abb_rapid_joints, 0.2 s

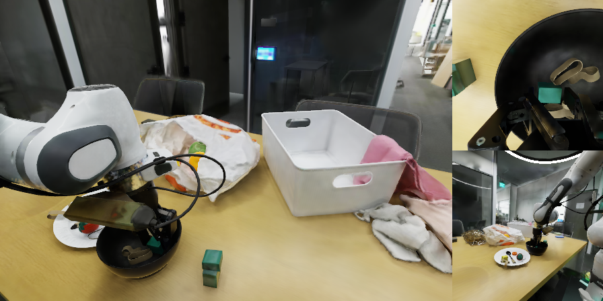R joints -34 -15 33 -156 2 148 -8, 409 -38 32, 6 -10 -99, -5 99 -11, 49. Camera 114 -328 457, 82 33 -47, 36 -93 -2
MoveAbsJ [-34.0,-15.0,32.5,-156.2,2.5,148.3,-7.9], vmax, fine, tool0;
g_MoveTo 49.3;

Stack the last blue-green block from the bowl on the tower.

g_MoveTo 44.9;
